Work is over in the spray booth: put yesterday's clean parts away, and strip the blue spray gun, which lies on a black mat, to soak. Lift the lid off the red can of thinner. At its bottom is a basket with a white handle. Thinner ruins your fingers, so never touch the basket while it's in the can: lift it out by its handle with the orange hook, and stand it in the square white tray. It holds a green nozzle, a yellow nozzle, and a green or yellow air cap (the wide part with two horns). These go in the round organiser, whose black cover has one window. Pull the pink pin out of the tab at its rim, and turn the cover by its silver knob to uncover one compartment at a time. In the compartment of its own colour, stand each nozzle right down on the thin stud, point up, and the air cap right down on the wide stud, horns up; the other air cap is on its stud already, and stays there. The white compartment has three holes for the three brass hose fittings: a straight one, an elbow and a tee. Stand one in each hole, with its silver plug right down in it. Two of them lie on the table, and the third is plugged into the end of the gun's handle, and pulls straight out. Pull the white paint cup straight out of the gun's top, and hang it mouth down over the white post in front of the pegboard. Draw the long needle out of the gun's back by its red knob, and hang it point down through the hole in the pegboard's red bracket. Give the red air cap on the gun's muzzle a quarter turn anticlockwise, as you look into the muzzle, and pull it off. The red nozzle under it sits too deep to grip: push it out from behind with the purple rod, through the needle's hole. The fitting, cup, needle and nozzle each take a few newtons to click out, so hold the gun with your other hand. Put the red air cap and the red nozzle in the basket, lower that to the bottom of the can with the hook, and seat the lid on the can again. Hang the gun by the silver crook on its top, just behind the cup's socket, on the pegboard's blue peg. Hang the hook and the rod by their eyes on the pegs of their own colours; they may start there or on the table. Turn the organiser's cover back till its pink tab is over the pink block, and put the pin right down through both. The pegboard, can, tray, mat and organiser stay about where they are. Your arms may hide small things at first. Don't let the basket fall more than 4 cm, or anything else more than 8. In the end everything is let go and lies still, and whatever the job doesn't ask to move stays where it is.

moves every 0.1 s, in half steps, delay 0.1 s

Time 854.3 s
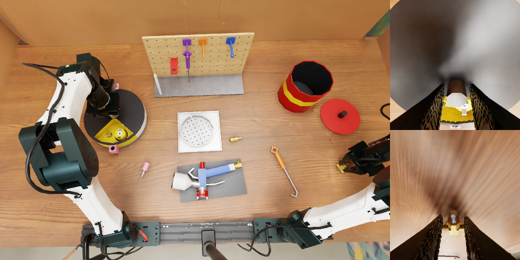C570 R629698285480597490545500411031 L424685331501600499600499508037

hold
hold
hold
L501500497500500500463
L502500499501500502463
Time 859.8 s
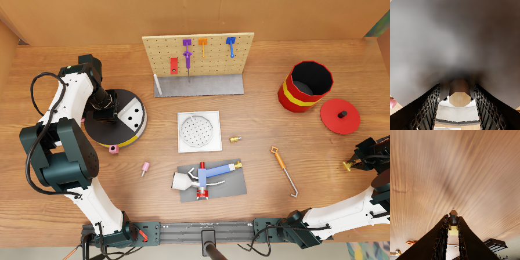C570 R629690285481598491545500411015 L425686330501600500492501600049

L494408517513498502500
L493392513514498504500
L494384515516498505500
L521416500521508497500
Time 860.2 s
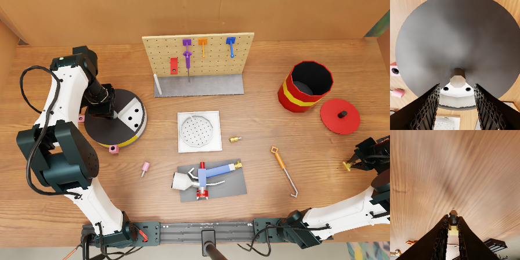C570 R629690285481598491545500411015 L425676330501600498492502600049

L546448488526516493500
L557476475521518488500
L576486469520524482500
L588488469522530478500
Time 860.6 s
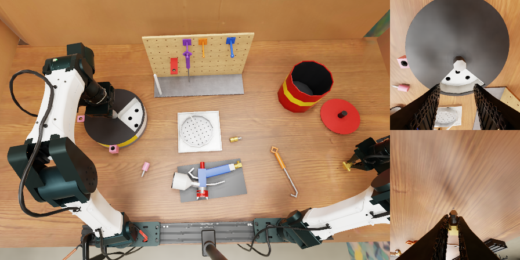C570 R629690285481598491545500411015 L429670328503600507498493600049

L572484473519526480500
R489508492497500502490 L571478476519524480500
R481514486494500506490 L570482477521524481500
R453508490491502509490 L585484468524528477500
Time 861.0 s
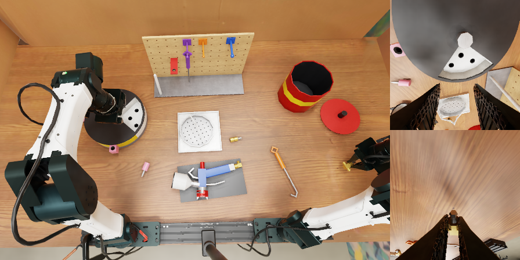C570 R629690285481598491545500411015 L439670324512598514510485598049

R423504493489502513490 L592480464527532475500
R425504494490502510490 L572480473521526479500
R421494498493506508490 L568482474519524480495
R416488497492510507490 L567486476519524480495
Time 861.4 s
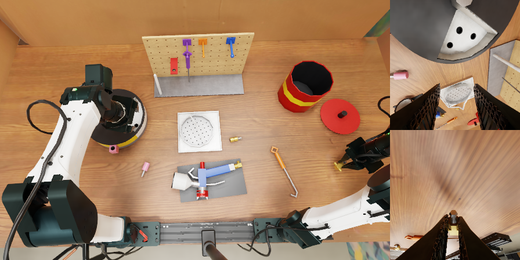C570 R621690285476596486546499411015 L450669320523595522521473594048

R402486497490510510490 L575486470519526480500
R399488499488512511490 L574482472521526479500
R398490498488514511490 L571482472521524479500
R399490495486514512490 L568484471519522480500
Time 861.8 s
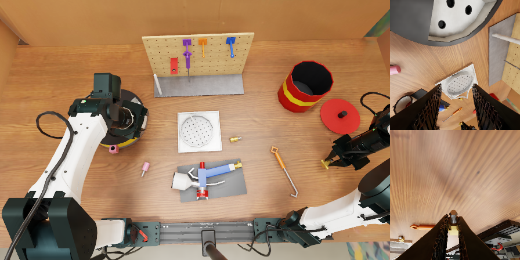C570 R608688287472594483545497411015 L459669317532591527530463588045

R399488495486514512490 L567486469518524479500
R400490497488514511490 L569486468518524479500
R399490495488514511490 L569486468516524480500
R398490493486516512490 L571484467518524479500
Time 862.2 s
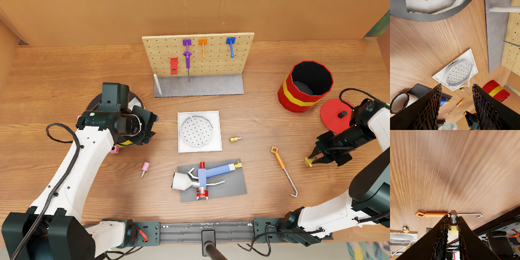C570 R594685288466592479544495410015 L468669313542586530536454581045

R398488493486516512490 L571484467518524479500
R399490492485516513490 L569486464518526479500
R399488492485516513490 L571486463518526479495
R401488491485516513490 L572486460518526479495
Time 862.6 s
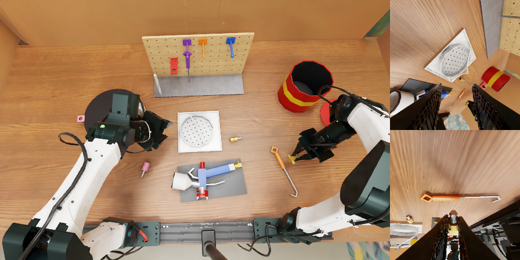C570 R579683290461589476542494409015 L478668310552579532542444571044

R401488491485516513490 L572484460516526480500
R404486496486516512490 L567484460516526480500
R406482504488516511490 L564486462513524479500
R407480511491516512490 L563488460513524479500
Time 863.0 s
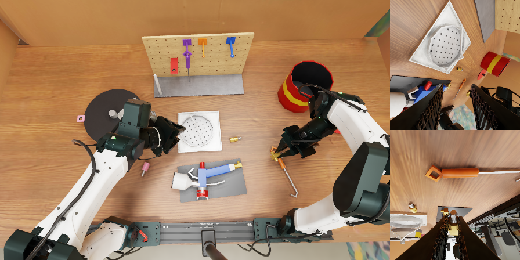C570 R564681292455585473540492409015 L488667306562571532546434559041

R434482509493514508490 L546488467509518483500
R432486510491514509490 L543488467507516484500
R424490511489514509490 L545486470509516483500
R408494508485512511490 L552486466510520481500
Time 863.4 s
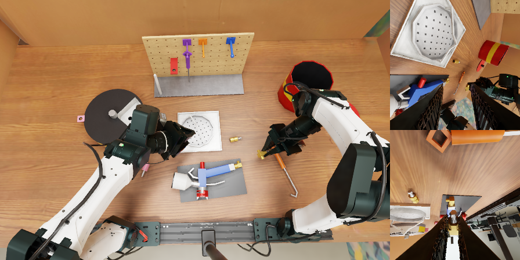C570 R553679293451582471537489408015 L496667303569566531547427550041

R405494510484512512490 L556494462508522482500
R412494510484514512490 L557500459506522483500
R423496509485514511490 L553506459503520485500
R435496507487514510490 L541512463498518488500
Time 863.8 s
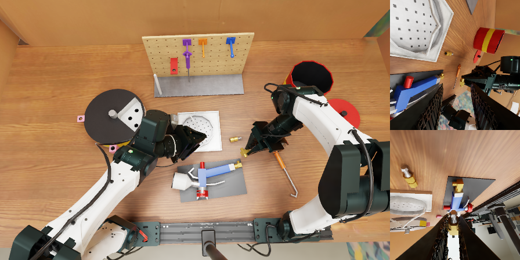C570 R539677294446578468536487408015 L504665300576558529546420539041

R455500505488512507490 L529514470495514491500
R463498503490510506490 L526510472495512491500
R468498504491508505490 L525504475500512491500
R468496504493506504490 L525504475500512491500
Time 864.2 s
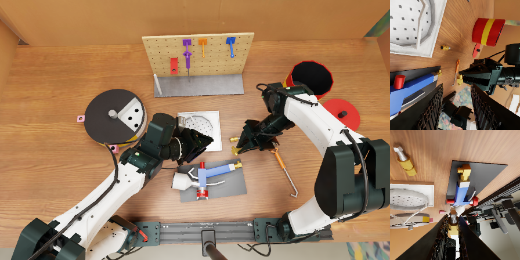C570 R533675294443575468533485407015 L509666298580555525546418534041

R471496505495506503490 L520506475498510492500
R474498503495506503490 L519508473496510493500
R476498502495504503490 L519506476496508493500
R474496503496504505490 L519506476498510492500
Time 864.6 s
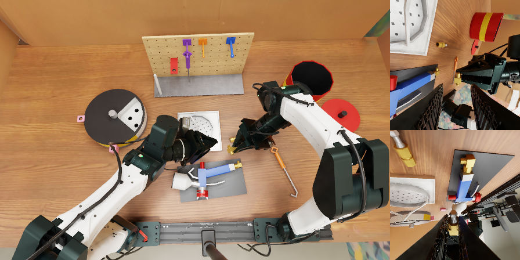C570 R529674295441574468532485407015 L512666296582552524545416531041

R477496504497504504490 L515506478496508493500
R481500504497504502490 L511508478495508496500
R488502502 L507506480495506496500
R489502501 L506506483495506496500
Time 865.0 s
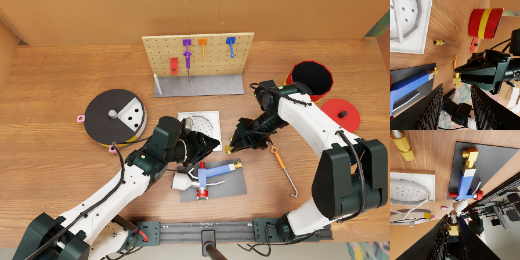C570 R527673295440574468532485406015 L513666296583551523544415529041

R491504500 L506506483495506496500
R491504500 L506504483495506496500
R493502499 L504504486495504496500
R497504499 L502502492
